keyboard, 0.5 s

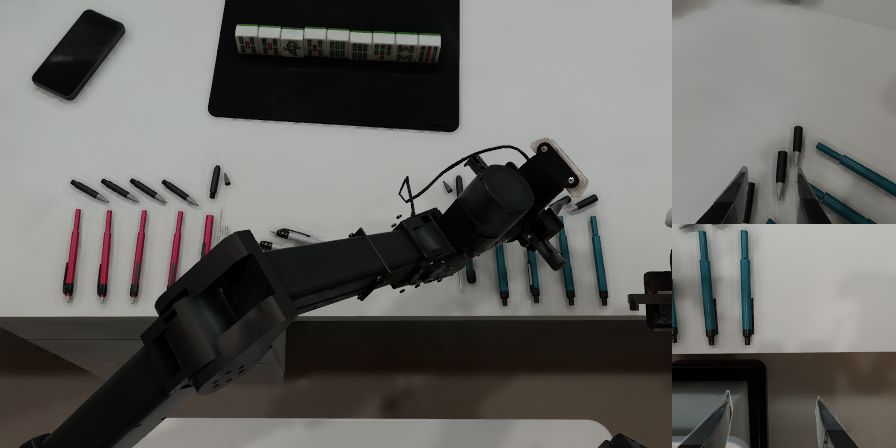R 391 738 202, 1 97 26, 100 0 -1, 54. L 274 779 352, 74 46 49, 55 0 -84, 30. Camera 850, 0 93 37, 100 0 0

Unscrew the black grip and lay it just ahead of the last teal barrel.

R> r6 z22 L> a53 r21 s17 k1 q3 j1 z11
